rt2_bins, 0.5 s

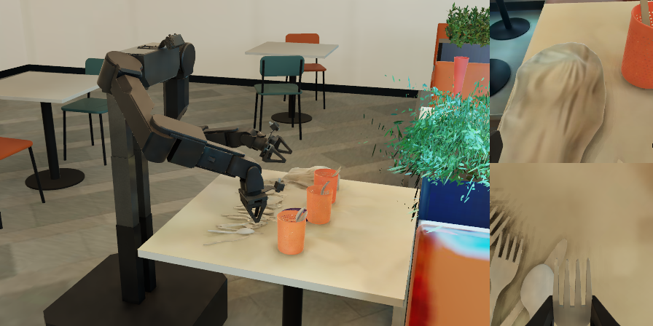R 478 -217 65, 9 7 -99, 63 -78 1, 23. L 440 251 117, 92 5 -38, 4 -100 -2, 99. Camera 1003 -1722 833, -33 88 -34, 94 35 0

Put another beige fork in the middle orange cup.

0 143 146 150 141 102 116 212 128 128 128 128 128 128 3
